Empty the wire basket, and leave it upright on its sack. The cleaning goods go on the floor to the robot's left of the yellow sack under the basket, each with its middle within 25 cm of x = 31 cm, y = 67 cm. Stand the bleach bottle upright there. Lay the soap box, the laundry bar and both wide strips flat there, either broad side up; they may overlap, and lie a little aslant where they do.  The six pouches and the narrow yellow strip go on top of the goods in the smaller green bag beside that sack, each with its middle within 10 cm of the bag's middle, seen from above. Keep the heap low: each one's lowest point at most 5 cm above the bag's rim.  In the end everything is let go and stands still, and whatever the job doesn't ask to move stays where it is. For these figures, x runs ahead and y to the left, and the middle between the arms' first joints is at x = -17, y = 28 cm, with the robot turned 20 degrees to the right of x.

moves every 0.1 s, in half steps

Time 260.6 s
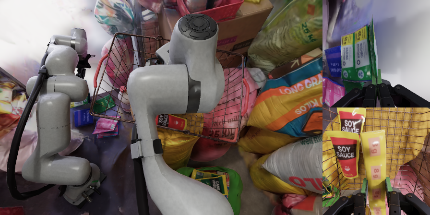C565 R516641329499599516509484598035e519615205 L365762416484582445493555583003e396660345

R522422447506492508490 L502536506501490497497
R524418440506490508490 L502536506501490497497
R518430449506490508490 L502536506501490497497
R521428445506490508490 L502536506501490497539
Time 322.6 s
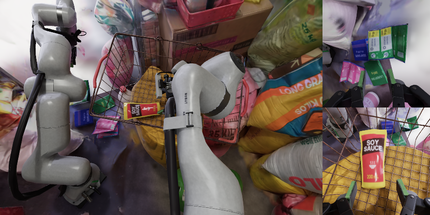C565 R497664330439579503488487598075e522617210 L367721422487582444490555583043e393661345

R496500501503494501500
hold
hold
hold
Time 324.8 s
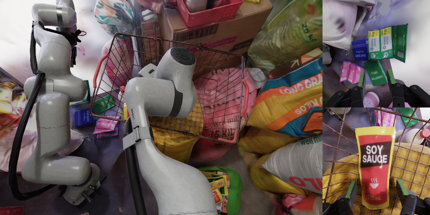C565 R488672329469595502487493599075e517616208 L367721422487582444490555583043e393661345

R504528495504506492500
R503518493504504492500
R503508493504504492500
R505500494504504492460
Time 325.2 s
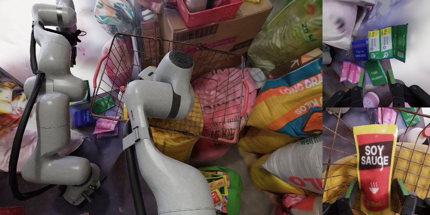C565 R487675329470595502487494599075e517616208 L367721422487582444490555583043e393661345

R507498493505504494460
R508498494505504494460
R506504491503504493460
R505504494501504494460
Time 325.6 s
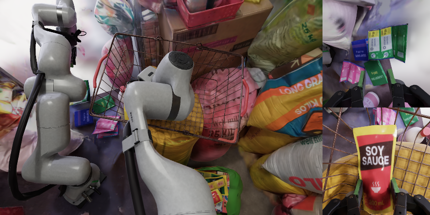C565 R488674329471596504488492599054e517616207 L367721422487582444490555583043e393661345

R505504494501504494460
R504504495501502497460
R504504495
R504504495
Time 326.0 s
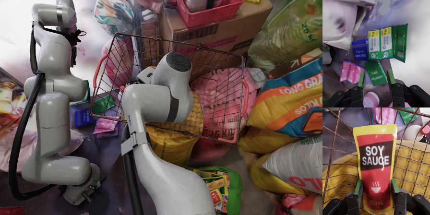C565 R488674329472596506489491599054e517615206 L367721422487582444490555583043e393661345

R504504495
R502504496
R517478496
R531450496
R555412492
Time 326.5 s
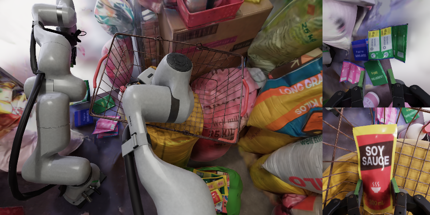C565 R490674328474596504489493599054e517615205 L367721422487582444490555583043e393661345

R569372492501502504490
R580340489506506508490
R557366495507504507490
R556366491508504512490
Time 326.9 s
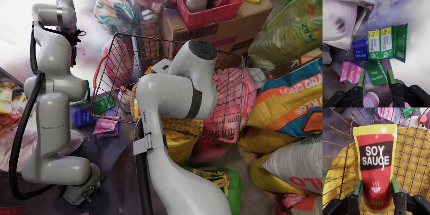C565 R502658325474596505493493600054e520615204 L367721422487582444490555583043e393661345

R556368483509504513490
R565358478508506516490
R572348468510508518490
R574342457512508518490
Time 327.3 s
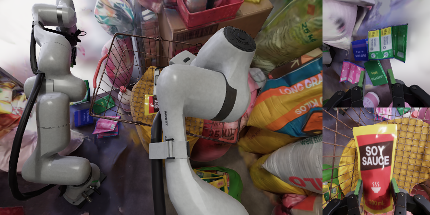C565 R514643319471595508500492600054e522614201 L367721422487582444490555583043e393661345

R573346443512508518490
R568352432514506517490
R538390452513502515490
R510424476511498512490
